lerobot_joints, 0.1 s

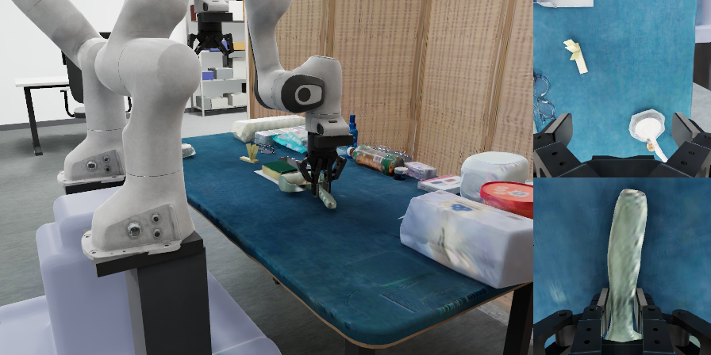R joints 17 18 -10 -148 10 164 55, 436 -210 26, -1 0 -100, -98 20 1, 21. L joints -1 -40 1 -153 1 113 46, 335 250 319, -1 0 -100, -100 3 1, 85. Camera -219 -1110 411, 46 84 -30, 87 -48 -1
{"right_j1.pos": 17.5, "right_j2.pos": 17.7, "right_j3.pos": -10.0, "right_j4.pos": -147.6, "right_j5.pos": 10.0, "right_j6.pos": 164.2, "right_j7.pos": 54.9, "right_grip.pos": 25, "left_j1.pos": -0.9, "left_j2.pos": -39.5, "left_j3.pos": 0.8, "left_j4.pos": -152.7, "left_j5.pos": 0.8, "left_j6.pos": 112.8, "left_j7.pos": 45.7, "left_grip.pos": 100}

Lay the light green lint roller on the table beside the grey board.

{"right_j1.pos": 17.5, "right_j2.pos": 17.9, "right_j3.pos": -9.9, "right_j4.pos": -147.4, "right_j5.pos": 10.3, "right_j6.pos": 164.3, "right_j7.pos": 54.7, "right_grip.pos": 61, "left_j1.pos": -0.9, "left_j2.pos": -38.3, "left_j3.pos": 1.9, "left_j4.pos": -153.4, "left_j5.pos": -0.4, "left_j6.pos": 114.8, "left_j7.pos": 46.2, "left_grip.pos": 94}
